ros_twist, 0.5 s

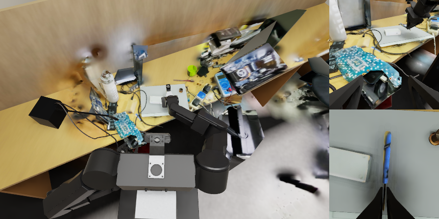R 522 -52 58, 47 9 -88, 17 -99 -1, 5. L 209 156 100, 94 -23 -26, -24 -97 0, 67. Camera -149 -18 1205, 47 -1 -88, 2 -100 2

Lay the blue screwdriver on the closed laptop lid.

right_twist: {linear: {x: 0.015, y: -0.018, z: -0.057}, angular: {x: 0.01, y: -0.01, z: -0.03}}
right_gripper: {position: 0.000}
left_twist: {linear: {x: 0.000, y: 0.000, z: 0.000}, angular: {x: 0.00, y: 0.00, z: 0.00}}
left_gripper: {position: 0.068}
